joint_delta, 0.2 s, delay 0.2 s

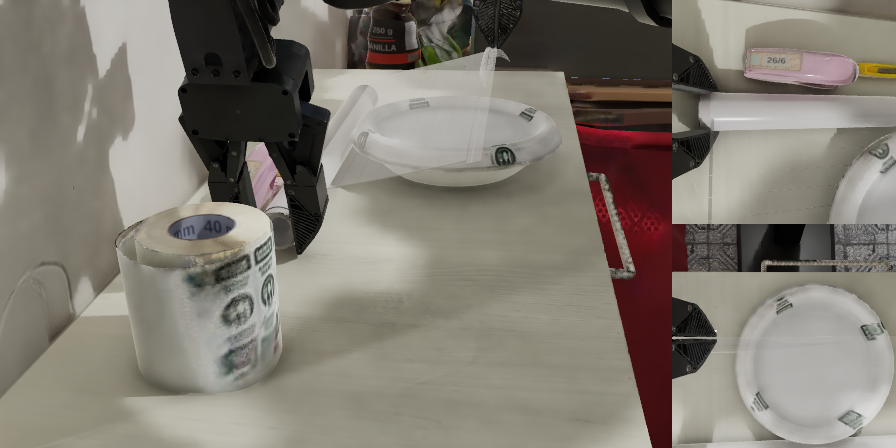R joints -79 -57 75 -135 -7 77 80, 375 -174 108, 0 15 -99, 100 -1 0, 1. L joints -66 41 -65 -83 1 34 -77, 538 171 18, 0 -34 -94, -100 2 0, 34. Camera 367 759 286, 19 -90 -40, -98 -19 -3

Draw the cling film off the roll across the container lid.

R536476480427489542476499 L500500500500500500500486
